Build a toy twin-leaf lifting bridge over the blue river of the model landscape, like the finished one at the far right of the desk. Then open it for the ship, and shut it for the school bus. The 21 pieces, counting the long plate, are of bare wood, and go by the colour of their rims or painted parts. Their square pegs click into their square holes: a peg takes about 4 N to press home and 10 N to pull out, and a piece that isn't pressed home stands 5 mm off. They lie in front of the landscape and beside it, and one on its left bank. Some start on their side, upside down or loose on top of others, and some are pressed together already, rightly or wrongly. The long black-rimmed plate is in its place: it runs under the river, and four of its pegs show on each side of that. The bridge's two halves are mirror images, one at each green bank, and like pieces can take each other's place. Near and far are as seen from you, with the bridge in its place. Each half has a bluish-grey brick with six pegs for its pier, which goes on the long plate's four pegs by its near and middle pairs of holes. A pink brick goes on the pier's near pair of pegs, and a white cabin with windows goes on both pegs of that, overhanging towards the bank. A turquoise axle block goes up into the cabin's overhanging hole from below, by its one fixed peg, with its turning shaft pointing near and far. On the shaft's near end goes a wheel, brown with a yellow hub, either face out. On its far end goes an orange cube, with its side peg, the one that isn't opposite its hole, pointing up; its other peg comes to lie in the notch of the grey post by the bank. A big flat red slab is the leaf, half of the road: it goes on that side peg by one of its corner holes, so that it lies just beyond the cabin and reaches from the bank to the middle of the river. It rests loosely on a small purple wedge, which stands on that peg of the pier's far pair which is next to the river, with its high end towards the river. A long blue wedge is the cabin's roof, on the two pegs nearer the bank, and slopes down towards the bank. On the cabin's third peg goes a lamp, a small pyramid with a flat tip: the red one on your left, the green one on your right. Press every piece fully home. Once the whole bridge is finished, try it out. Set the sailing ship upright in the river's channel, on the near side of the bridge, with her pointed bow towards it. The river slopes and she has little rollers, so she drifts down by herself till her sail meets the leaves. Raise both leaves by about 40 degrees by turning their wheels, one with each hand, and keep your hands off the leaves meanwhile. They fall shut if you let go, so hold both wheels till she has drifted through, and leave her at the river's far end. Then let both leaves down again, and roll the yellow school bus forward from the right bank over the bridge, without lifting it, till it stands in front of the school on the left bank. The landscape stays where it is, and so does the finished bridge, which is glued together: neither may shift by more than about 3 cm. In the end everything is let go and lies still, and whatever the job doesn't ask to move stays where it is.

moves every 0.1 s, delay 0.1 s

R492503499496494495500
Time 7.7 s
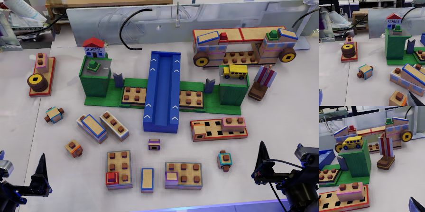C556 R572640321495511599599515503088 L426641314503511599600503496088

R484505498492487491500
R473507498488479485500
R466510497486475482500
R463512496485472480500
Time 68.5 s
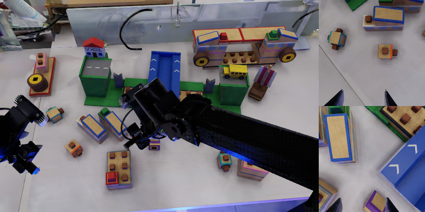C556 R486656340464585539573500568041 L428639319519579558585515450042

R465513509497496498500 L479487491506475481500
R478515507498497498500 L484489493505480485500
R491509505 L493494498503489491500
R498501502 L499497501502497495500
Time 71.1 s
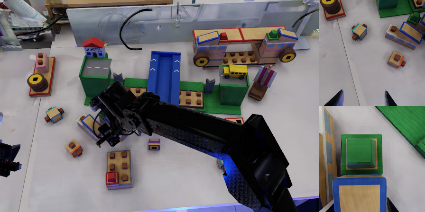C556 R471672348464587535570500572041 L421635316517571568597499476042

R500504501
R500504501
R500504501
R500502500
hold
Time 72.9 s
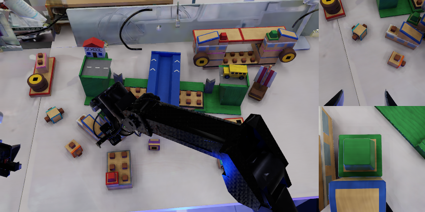C556 R471673348464586535570500572031 L421635316517571568597499476042

R506466497500498500490
R509452498501497501490
R516446497502494501490
R524450494501492501490
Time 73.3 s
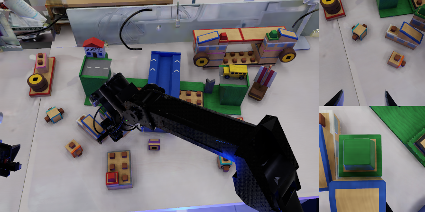C556 R473662347464587534568500573031 L421635316517571568597499476042

R535464488500488500490
R541475485500485500490
R544484483500483500490
R544487483501482500490
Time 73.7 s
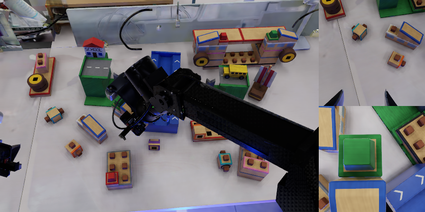C556 R487650342459587528557500582031 L421635316517571568597499476042

R544491483501481501490
R544494482501481501490
R544497481501481501490
R544498481501481501490
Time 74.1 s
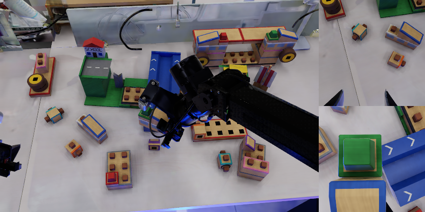C556 R506648336455587519538500592031 L421635316517571568597499476042

R544500481500480501490
R544502480500480501490
R544504479500480501490
R543505478500480502490
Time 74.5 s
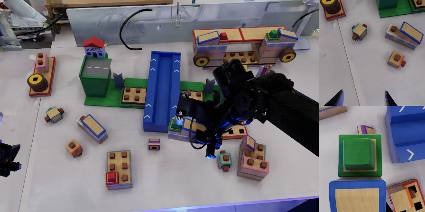C556 R525650330452588509517500599031 L421635316517571568597499476042

R538509480500482502490
R533512481499483502490
R520515488499488503490
R508518492499493503490
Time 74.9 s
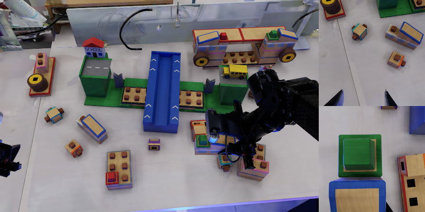C556 R541656324452588499496500600031 L421635316517571568597499476042

R499511496500496503490
R497501499500499503490
R497496500500500503490
R497497498499500503490
